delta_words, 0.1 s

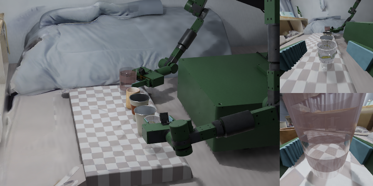R -51 845 1967, -77 1 -63, -63 -1 77, 76. L 63 760 1430, -23 17 96, 97 0 23, 86. Base. Camera 912, 0 41 91, 100 0 0

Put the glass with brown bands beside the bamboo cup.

R left 1 down 14 away 1 tipaway 0 close 41 L tipaway 0 open 1 B500500500
